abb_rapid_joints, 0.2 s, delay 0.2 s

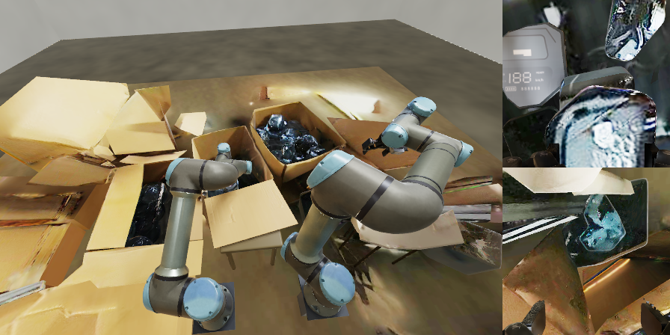R joints 37 -83 92 -109 -79 -41, 498 -571 626, 25 0 -97, 17 98 5, 88. L joints 76 -31 73 -133 -90 -13, 763 161 197, 0 0 -100, 0 100 0, 68. Camera -123 53 1306, 66 -4 -75, -9 -100 -3
T_ROB_R: MoveAbsJ [37.2,-82.8,92.0,-108.8,-78.7,-41.0], vmax, fine, tool0;
T_ROB_R: g_MoveTo 87.6;
T_ROB_L: MoveAbsJ [75.8,-31.0,73.4,-132.9,-90.5,-13.4], vmax, fine, tool0;
T_ROB_L: g_MoveTo 68.3;

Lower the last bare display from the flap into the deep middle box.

T_ROB_L: MoveAbsJ [76.2,-25.5,69.3,-134.4,-90.5,-13.0], vmax, fine, tool0;
T_ROB_L: g_MoveTo 28.7;
